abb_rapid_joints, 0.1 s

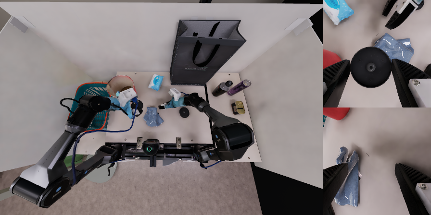R joints 14 105 -56 64 45 -61, 322 -42 41, 10 69 -72, 50 -66 -56, 85. L joints -18 76 -64 -19 62 44, 275 127 170, 24 -39 -89, -83 -56 2, 72. Camera 110 -25 690, 28 0 -96, 1 -100 0
T_ROB_R: MoveAbsJ [13.6,105.5,-55.6,64.3,45.3,-60.6], vmax, fine, tool0;
T_ROB_R: g_MoveTo 85.0;
T_ROB_L: MoveAbsJ [-17.6,76.1,-64.0,-19.2,62.1,44.1], vmax, fine, tool0;
T_ROB_L: g_MoveTo 71.9;

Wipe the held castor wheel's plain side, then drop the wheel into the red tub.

T_ROB_R: MoveAbsJ [12.0,101.6,-57.8,56.5,44.8,-50.1], vmax, fine, tool0;
T_ROB_R: g_MoveTo 85.5;
T_ROB_L: MoveAbsJ [-11.7,78.7,-71.6,-17.4,62.0,39.2], vmax, fine, tool0;
T_ROB_L: g_MoveTo 55.0;
